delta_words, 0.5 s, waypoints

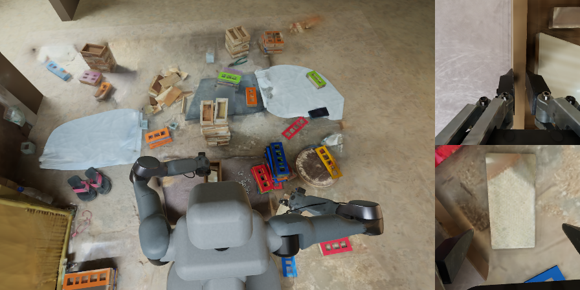R 419 1489 375, 8 98 16, 88 1 -48, 101. L -117 1468 586, 0 99 17, 100 -1 2, 13. Camera 1587, -2 87 49, 100 2 0

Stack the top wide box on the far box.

R down 6 away 1 tipnear 1 open 1 L left 1 up 5 tipaway 0 open 13
